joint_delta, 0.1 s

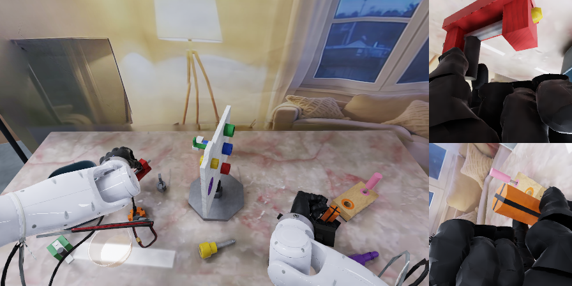R joints -77 -49 36 -108 -127 -10 76, 397 -318 135, -6 -83 -55, -99 10 -4, 20, tips -11 -133 178, -12 -169 181, -18 -134 104, -4 -136 98, 14 -135 95. L joints 29 -49 6 -75 -39 44 41, 608 257 112, 62 -54 -57, 58 81 -13, 13, tips 17 142 191, 14 165 179, 1 131 108, 14 131 99, 30 132 94. Camera 91 -13 720, 71 0 -71, 1 -100 0

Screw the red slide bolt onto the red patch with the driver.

R498513513478505525477480t500500500i500500500 L498494464485465496498487t500500500
